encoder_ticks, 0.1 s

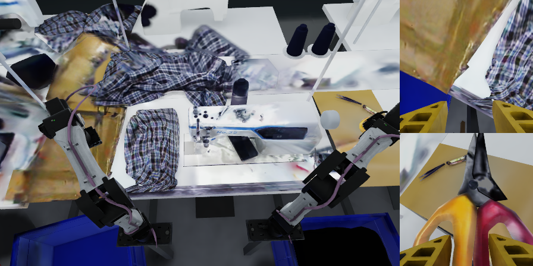R joints -55 97 87 -29 -5 12, 297 -638 246, 52 -56 -64, -83 -52 -21, 32. L joints 34 85 95 -80 1 3, 258 421 260, 28 17 -95, 51 -86 0, 40. Camera -174 21 976, 55 0 -84, -3 -100 -2
1426,3157,3036,1713,1989,2180,32,2431,3020,3128,1135,2059,2087,40

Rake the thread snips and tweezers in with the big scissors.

1434,3243,3105,1706,2043,2309,0,2431,3020,3128,1135,2059,2087,39
